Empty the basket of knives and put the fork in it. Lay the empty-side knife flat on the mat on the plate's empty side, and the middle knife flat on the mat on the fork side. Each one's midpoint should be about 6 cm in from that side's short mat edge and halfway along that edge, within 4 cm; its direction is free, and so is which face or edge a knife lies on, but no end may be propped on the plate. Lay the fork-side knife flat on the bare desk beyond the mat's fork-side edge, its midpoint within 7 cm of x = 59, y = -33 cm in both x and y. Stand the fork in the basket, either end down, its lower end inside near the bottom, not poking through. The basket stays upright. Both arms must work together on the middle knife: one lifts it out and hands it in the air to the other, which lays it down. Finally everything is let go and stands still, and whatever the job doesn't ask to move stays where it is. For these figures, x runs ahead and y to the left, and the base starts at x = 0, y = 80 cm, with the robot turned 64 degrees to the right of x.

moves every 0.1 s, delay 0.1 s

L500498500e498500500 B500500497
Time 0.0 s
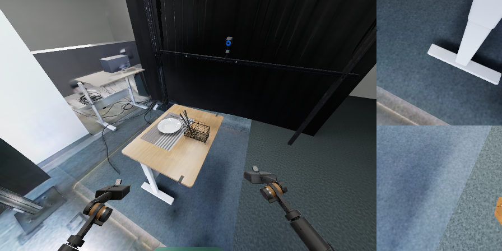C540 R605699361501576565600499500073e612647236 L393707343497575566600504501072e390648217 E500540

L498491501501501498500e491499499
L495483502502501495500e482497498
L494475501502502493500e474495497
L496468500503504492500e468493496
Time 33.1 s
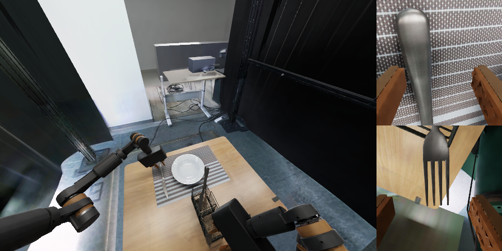C540 R519636264453588498557528423042e601632268 L454678358530595502590471531036e395620289 E500540

R499502498501499501500 L500498500
R499501498 L500498500
R499501498 L500498500
R499502499501499500500 L500498500
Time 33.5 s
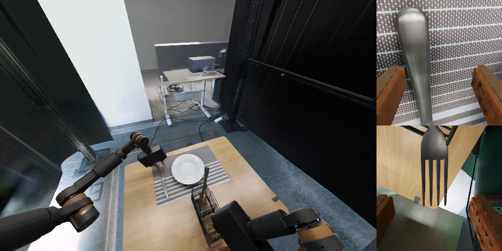C540 R518637263453588498557529424042e601633268 L454677358530595502590471531036e395620289 E500540

R499502498 L500498500
R499501498 L500498501
R499501498501499500500 L500498501
R499502498 L500498500
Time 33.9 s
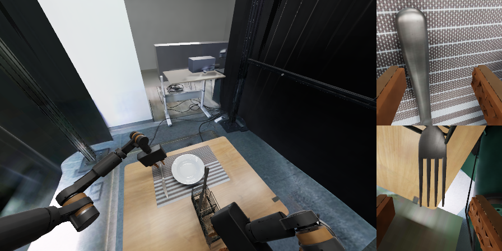C540 R518637263453588499558530424042e601633267 L454676358530595502590471531036e395620289 E500540

hold
hold
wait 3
R497505500499499501500 L504496498502502499505
R494510501 L508492495504503497505
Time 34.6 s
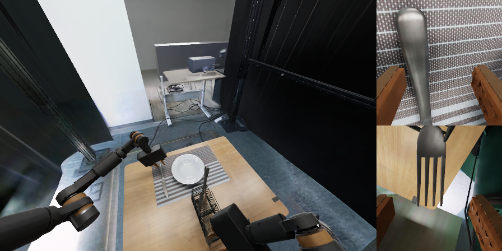C540 R517638262452588499559531425042e602633267 L454675358531595502590470531037e395620289 E500540

R495511501499500501500 L510492494504504496500
R495510501 L509494495504504497500
R495510500 L508494496504504498500
R495510500 L509494494503504497500
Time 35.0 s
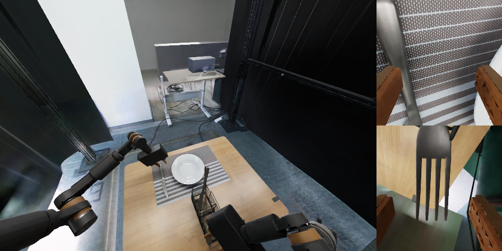C540 R514642262450587498559532426042e604634264 L458671356536593506590464524040e393622287 E500540

R496509499 L509493495504504496500
R496509499 L508493495504504497500
R496508500 L508494494504504497500
R497507500 L509493495504504497500
